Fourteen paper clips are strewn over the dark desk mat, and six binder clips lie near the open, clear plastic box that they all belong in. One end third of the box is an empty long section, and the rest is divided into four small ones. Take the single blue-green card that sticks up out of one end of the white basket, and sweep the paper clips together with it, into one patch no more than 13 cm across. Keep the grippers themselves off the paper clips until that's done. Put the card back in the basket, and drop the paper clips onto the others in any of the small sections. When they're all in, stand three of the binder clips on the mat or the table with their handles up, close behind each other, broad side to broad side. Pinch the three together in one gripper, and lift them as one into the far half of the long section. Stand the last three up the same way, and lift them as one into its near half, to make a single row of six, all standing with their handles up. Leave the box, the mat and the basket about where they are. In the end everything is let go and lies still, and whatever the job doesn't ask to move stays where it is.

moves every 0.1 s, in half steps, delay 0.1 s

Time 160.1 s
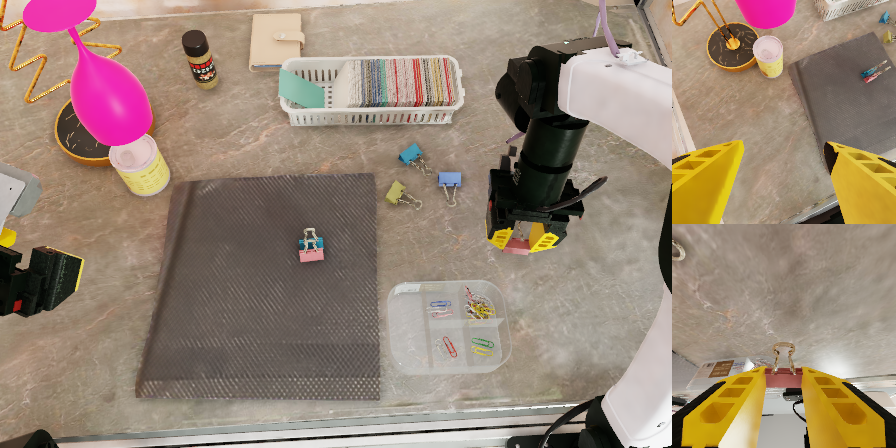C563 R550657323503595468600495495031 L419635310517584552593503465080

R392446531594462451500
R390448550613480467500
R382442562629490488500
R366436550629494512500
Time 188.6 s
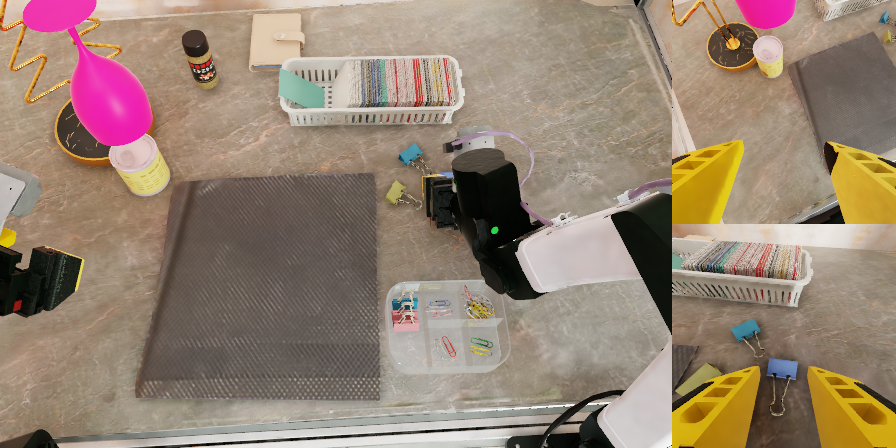C563 R539667352493562578599496512046 L419635310517584552593503465080

R496470518514504509500
R499478513510504507500
R498486508505502503500
R498490504
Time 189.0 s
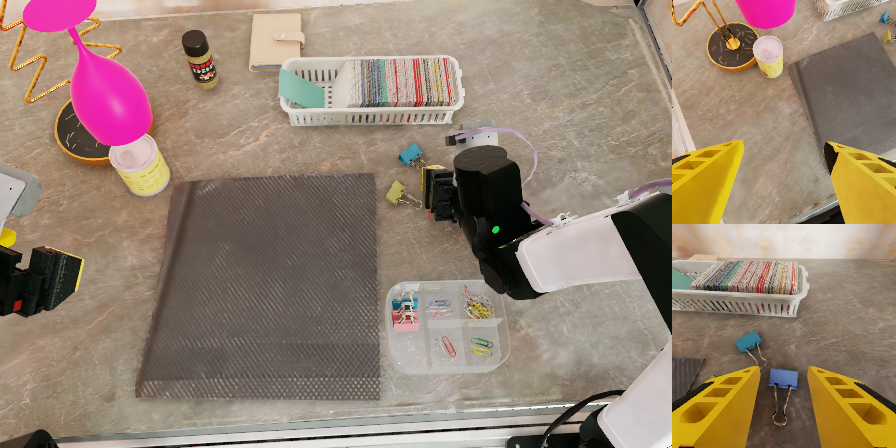C563 R539664354493558581600499509046 L419635310517584552593503465080

R499494502
R499496502
R499496502
R497496501
R497496501
R499496502
R499496502
R497496501
R497496501
R499496502
R499496502
R499496502
R497496501
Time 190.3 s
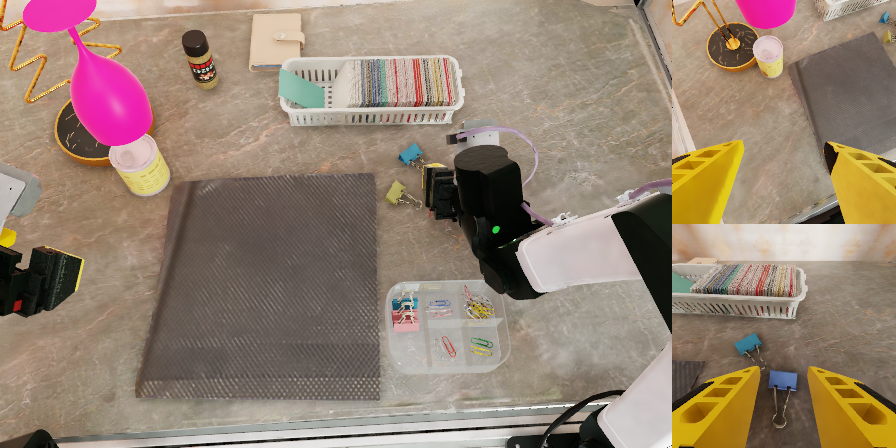C563 R539664354493557582600500509046 L419635310517584552593503465080

hold
hold
R501504498
R501504498
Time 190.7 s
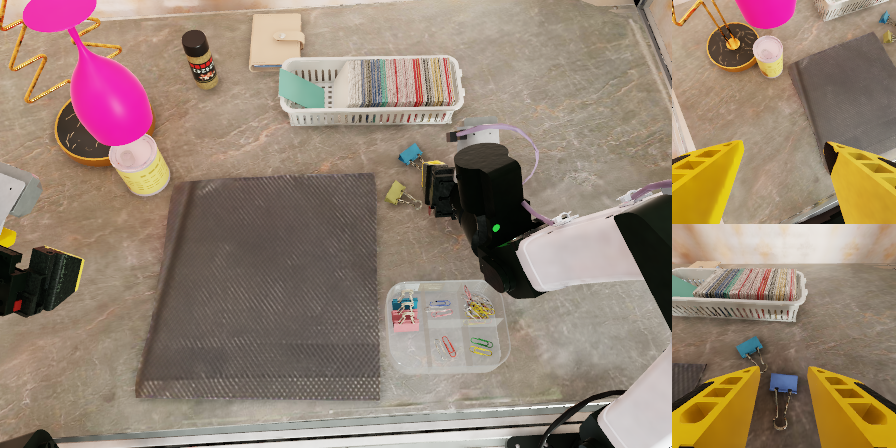C563 R539663355493556582600500509046 L419635310517584552593503465080

hold
hold
hold
hold
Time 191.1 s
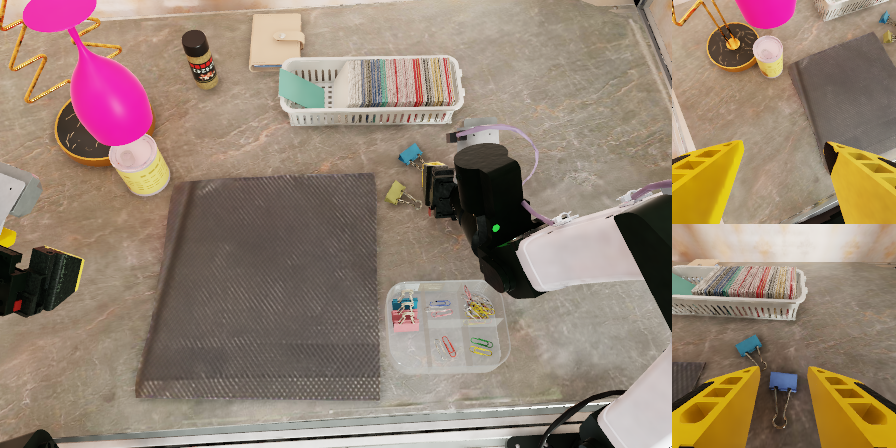C563 R539663354493557582600500509046 L419635310517584552593503465080

R498516495
R495530491501502503500
R495536491
R501544494
R503550488
R504552486497502501500
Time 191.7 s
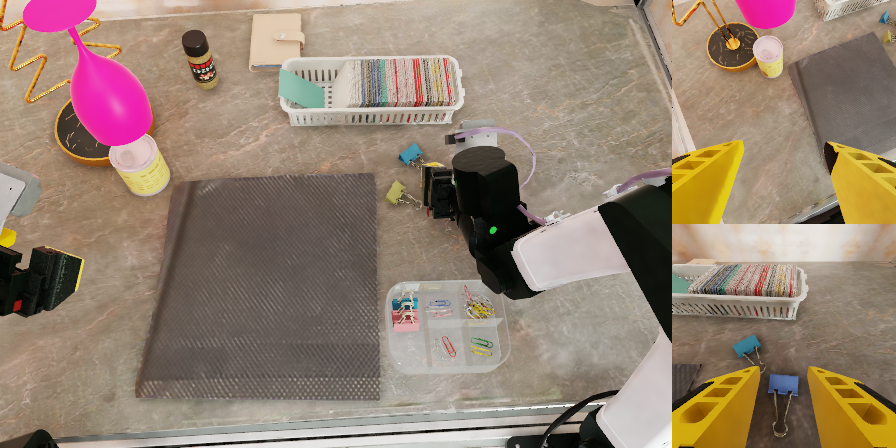C563 R538665355493556583600500508046 L419635310517584552593503465080

R505544485
R505534485
R505526485
R505524485
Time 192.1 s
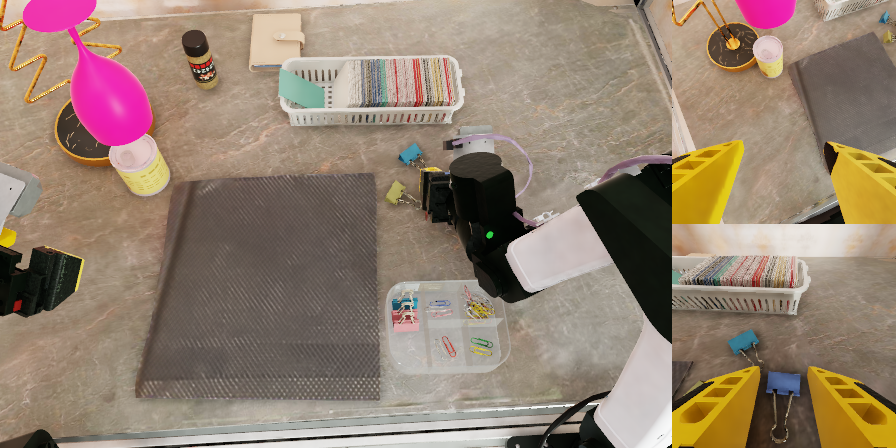C563 R538668356493556583600500508046 L419635310517584552593503465080

R505528485
R506528483494502499500
R505526485
R502514490
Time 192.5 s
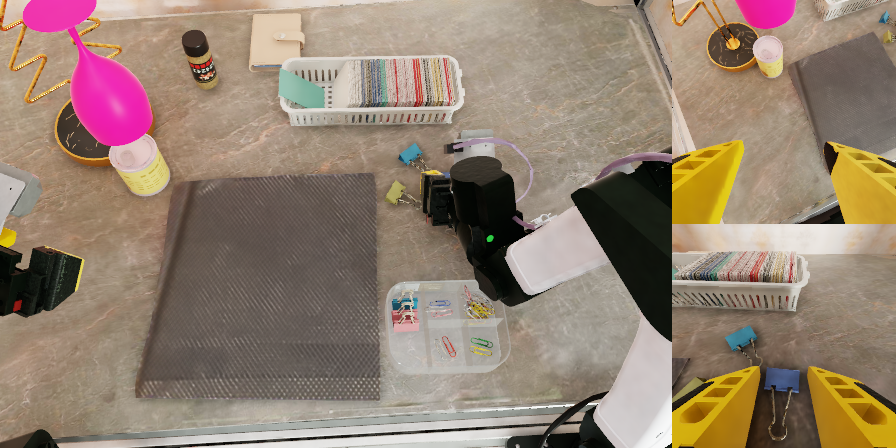C563 R539670354494556582600500508046 L419635310517584552593503465080

R500506496
hold
R498502499500500500495
R498502499500500500495
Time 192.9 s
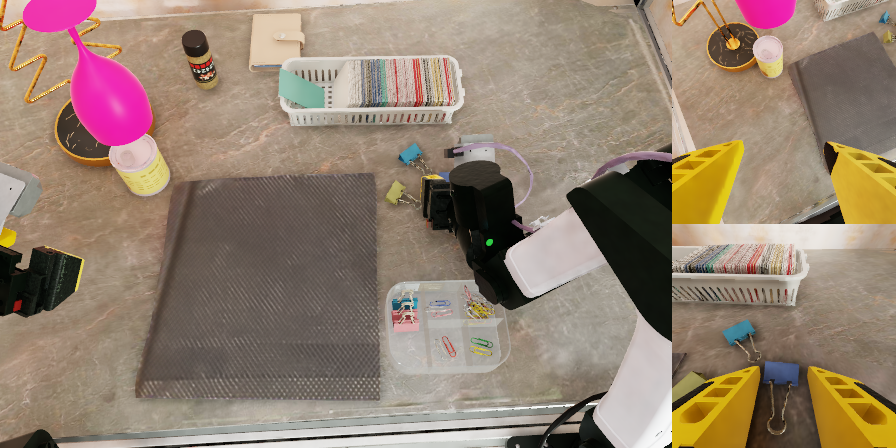C563 R539671354494557582600500507044 L419635310517584552593503465080

R501502498501500498492
R500500500501500498492
R500500500500500500492
R500500500500500500492
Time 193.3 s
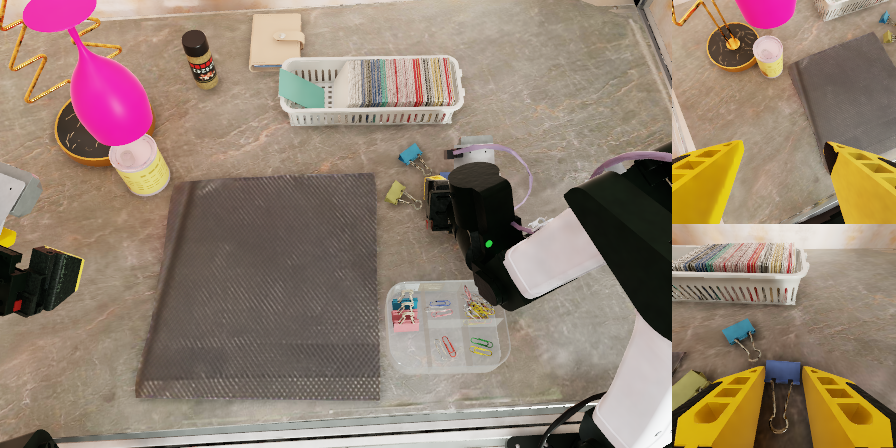C563 R539671354494557582600500507034 L419635310517584552593503465080

R500500500500500500492
R500500500500500500492
R500500500500500500495
R500500500500500500495
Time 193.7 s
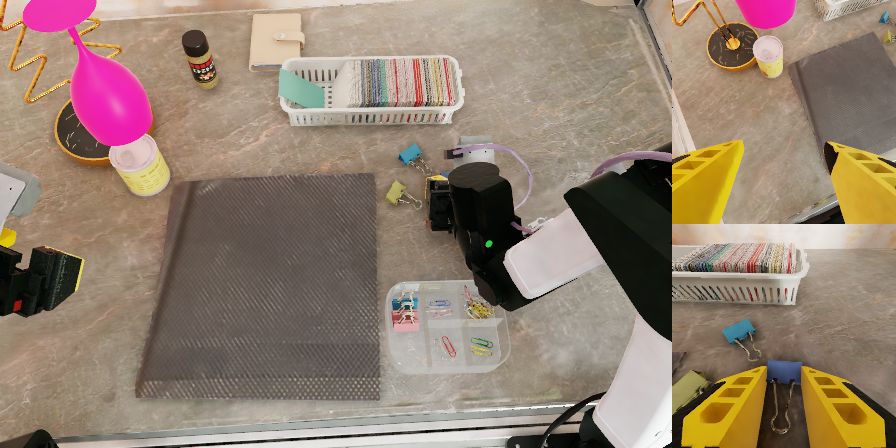C563 R539671354494557582600500507031 L419635310517584552593503465080

R500500500500500500506
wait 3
R501476498496500498500
R503452495
R492444483484498497500
R480440477477494498500
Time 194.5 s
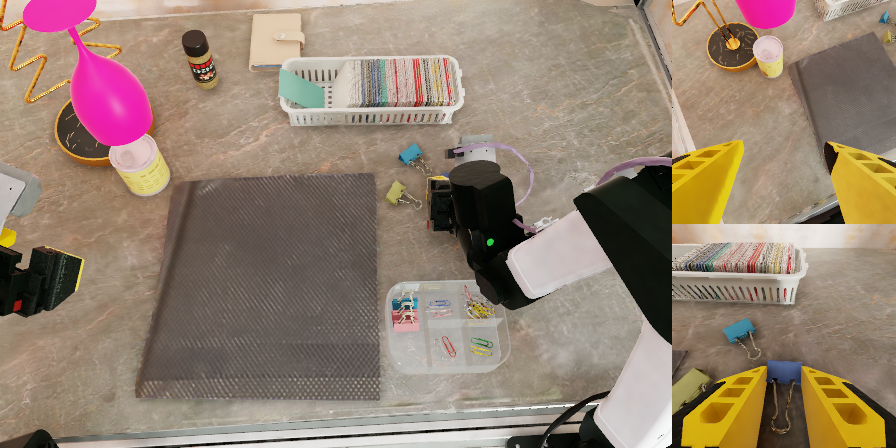C563 R539669353495558581600499507031 L419635310517584552593503465080

R460464459458488500500
R446492441442484501500
R436508424429480504500
R433510413424480506500
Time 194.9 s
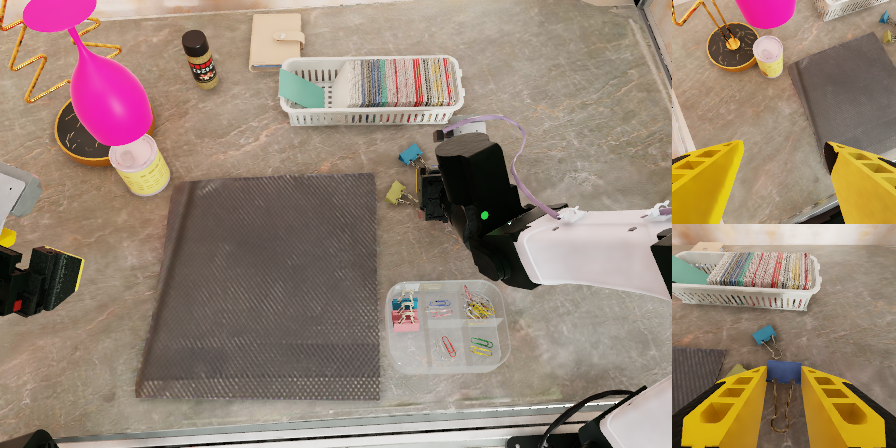C563 R533662350491569572599501512031 L419635310517584552593503465080

R435504403421482507500
R439498396420484506500
R436492383414488504500
R434492374409492501500
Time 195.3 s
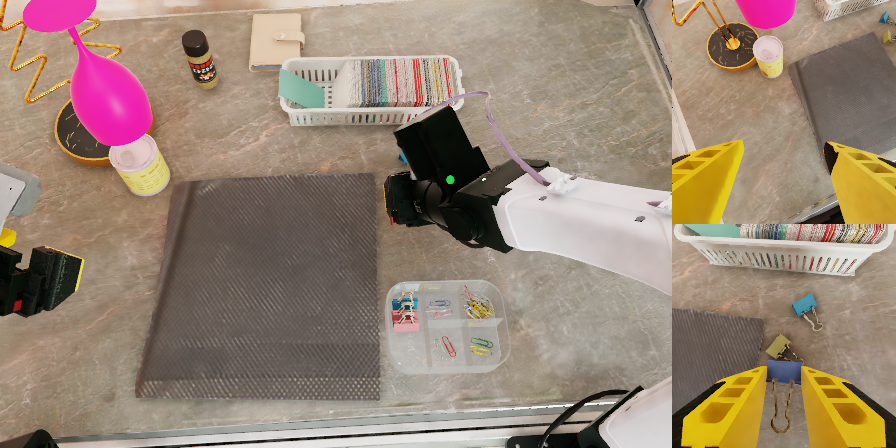C563 R519659340481588543597511520031 L419635310517584552593503465080

R439496358401496495500
R449494346397498489500
R457488334391506482500
R458478326390510475500
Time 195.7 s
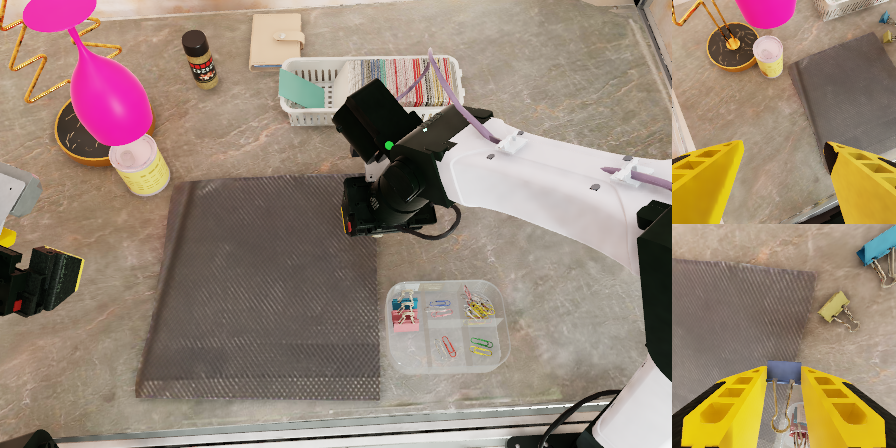C563 R505658327481598505597518519031 L419635310517584552593503465080

R449478337396514473500
R441476348403516472500
R462490369420514473500
R487500388437514475500
